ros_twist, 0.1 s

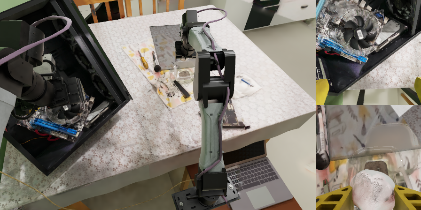R 552 -343 134, 52 -14 -84, -27 -96 -1, 37. L 276 145 315, 49 -2 -87, 0 -100 2, 94. Camera -124 -5 719, 59 -18 -78, -30 -95 -1

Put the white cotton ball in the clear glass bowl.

right_twist: {linear: {x: 0.027, y: -0.008, z: -0.105}, angular: {x: 0.00, y: 0.03, z: 0.02}}
right_gripper: {position: 0.036}
left_twist: {linear: {x: 0.000, y: 0.000, z: 0.000}, angular: {x: 0.00, y: 0.00, z: 0.00}}
left_gripper: {position: 0.094}
